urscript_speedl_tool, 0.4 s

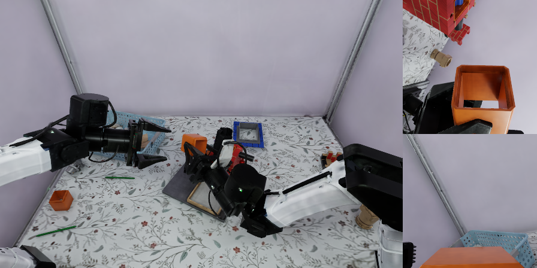R -20 423 454, -50 -18 85, 74 42 52, 48. L -99 404 443, 91 33 25, 18 -85 49, 72. Camera 678, 0 64 77, 100 1 0

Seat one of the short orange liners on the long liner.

speedl(in_tool([-0.026, 0.006, -0.001, -0.01, -0.04, -0.03]), a=5) # right
rq_move(161) # right
speedl(in_tool([-0.002, -0.001, -0.001, 0.00, -0.01, 0.00]), a=5) # left
rq_move(57) # left
